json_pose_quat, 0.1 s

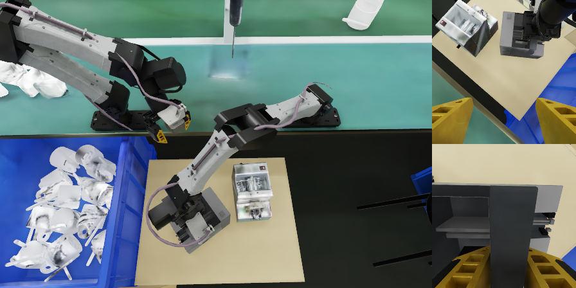R -296 86 -154, -14 -7 -99, -60 80 2, 26. L -79 127 61, -44 -32 -84, -65 76 5, 67. Camera -447 11 691, 46 -1 -89, -2 -100 0
{"right": {"position": [-0.296, 0.086, -0.154], "rotation": [0.077, 0.314, -0.946, 0.013], "gripper": 0.026}, "left": {"position": [-0.079, 0.127, 0.061], "rotation": [0.270, 0.339, -0.898, 0.074], "gripper": 0.067}}

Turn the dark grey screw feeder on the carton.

{"right": {"position": [-0.305, 0.078, -0.156], "rotation": [0.058, 0.291, -0.954, 0.038], "gripper": 0.000}, "left": {"rotation": [0.271, 0.338, -0.898, 0.073]}}
